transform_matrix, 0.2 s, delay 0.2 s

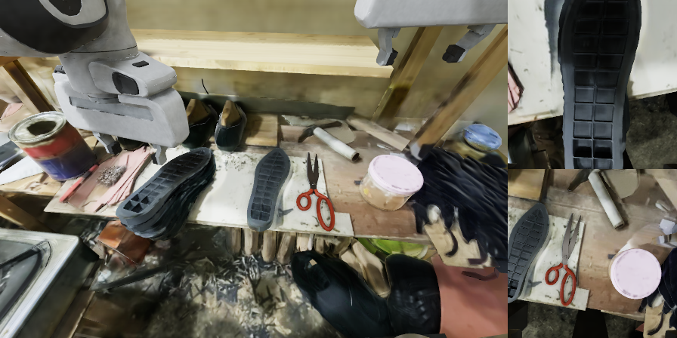R 334 -224 329, 2 -1 -100, 4 -100 1, 78. L 318 193 186, -18 4 -98, -34 -94 3, 78. Camera 39 7 437, 68 -3 -74, -4 -100 0
right matrix: 0.999 0.036 0.020 0.334 0.036 -0.999 -0.009 -0.224 0.020 0.010 -1.000 0.329; gripper: 0.078
left matrix: 0.924 -0.341 -0.175 0.318 -0.340 -0.940 0.037 0.193 -0.177 0.025 -0.984 0.186; gripper: 0.078

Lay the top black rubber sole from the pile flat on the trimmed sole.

left matrix: 0.920 -0.350 -0.179 0.317 -0.348 -0.936 0.044 0.194 -0.183 0.022 -0.983 0.181
